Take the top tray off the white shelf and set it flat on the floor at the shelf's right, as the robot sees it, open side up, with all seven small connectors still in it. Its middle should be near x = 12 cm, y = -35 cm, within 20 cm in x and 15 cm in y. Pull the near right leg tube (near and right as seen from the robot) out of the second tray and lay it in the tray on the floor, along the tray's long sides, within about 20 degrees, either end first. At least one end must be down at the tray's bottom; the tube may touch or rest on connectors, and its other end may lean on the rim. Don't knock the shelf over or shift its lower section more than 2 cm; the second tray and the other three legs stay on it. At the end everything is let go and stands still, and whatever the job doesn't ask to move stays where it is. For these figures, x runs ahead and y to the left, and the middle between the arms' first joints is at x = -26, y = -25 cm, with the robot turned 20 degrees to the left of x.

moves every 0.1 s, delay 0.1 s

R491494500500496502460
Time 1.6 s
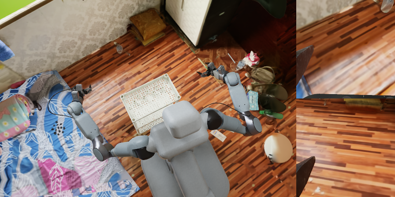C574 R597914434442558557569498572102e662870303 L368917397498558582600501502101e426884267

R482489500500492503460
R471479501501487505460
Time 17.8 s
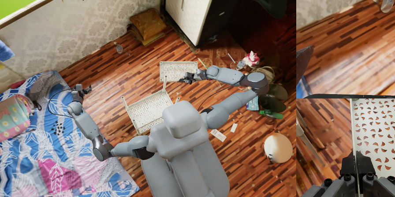C574 R552924405422563503503498600003e660815359 L368917397498558582600501502101e426884267

R508535495500508500498
R508535495500508500498
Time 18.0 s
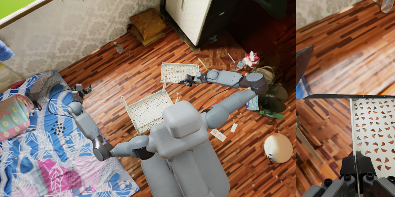C574 R554932404422563508509498600003e659817360 L368917397498558582600501502101e426884267

R508534494499508500498
R508535493499508500498
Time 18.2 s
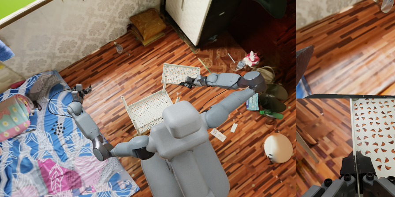C574 R556938404423562513515498599003e657818364 L368917397498558582600501502101e426884267

R507536493499509500498e490516514
R507536492499508499498e490519513
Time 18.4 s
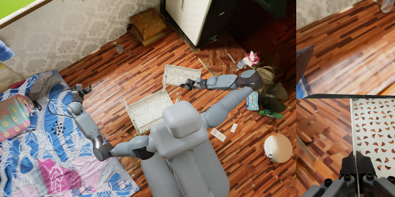C574 R557945403424562518522498598003e655820367 L368917397498558582600501502101e426884267

R507536493499508500498
R505535495500508501498
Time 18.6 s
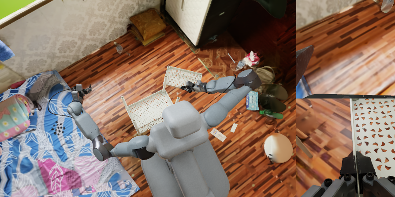C574 R559953402425563522528499596003e652824370 L368917397498558582600501502101e426884267

R507537494499507500498
R506537494499506499498e492529506
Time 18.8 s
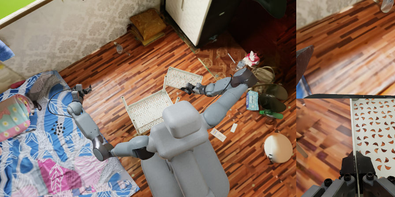C574 R560960402426562527533499594003e649829374 L368917397498558582600501502101e426884267

R505537496500506499498e494532501
R505536496500506500498
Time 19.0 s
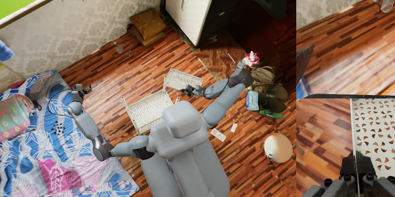C574 R561967401428563530537499593003e646834375 L368917397498558582600501502101e426884267

R504536496500504500498
R504537497500503500498e491533499
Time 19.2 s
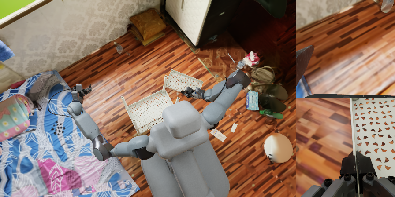C574 R562974400429563532541499591003e644841376 L368917397498558582600501502101e426884267

R504536499500503500498e496534493
R504536499500503500498
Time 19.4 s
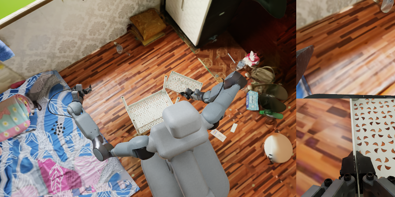C574 R562982400430563534542499591003e642847376 L368917397498558582600501502101e426884267

R501535499
R501531500e495529490
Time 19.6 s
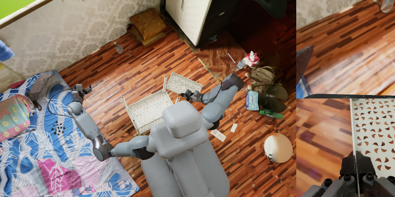C574 R562989400430562535544499590003e640854375 L368917397498558582600501502101e426884267

R503522501500501499498e503522486
R504518502
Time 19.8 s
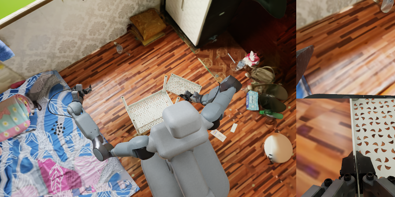C574 R562994399430563535544499590003e638859374 L368917397498558582600501502101e426884267

R501516500
R499514499
